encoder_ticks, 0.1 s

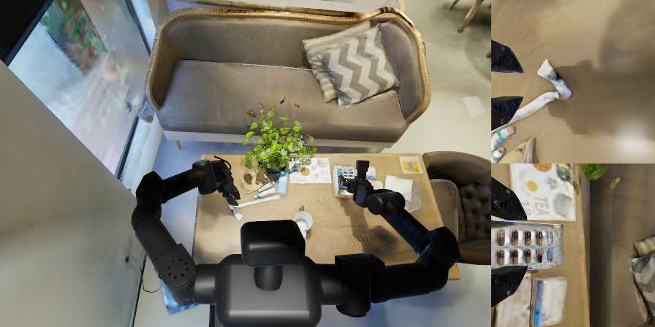R joints -30 -73 51 -100 -93 24 -29, 520 -411 119, 64 -3 -77, -5 -100 0, 59. L joints -77 39 -102 -86 -150 -25 61, 408 123 84, -28 -35 -89, 95 -20 -22, 31. Camera -82 37 1398, 47 3 -88, 3 -100 -2
1711,1218,2627,909,985,2315,1722,59,1168,2494,884,1067,344,1766,2739,31

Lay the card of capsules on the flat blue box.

1711,1218,2626,909,985,2315,1722,48,1181,2482,841,1183,202,2100,2797,29
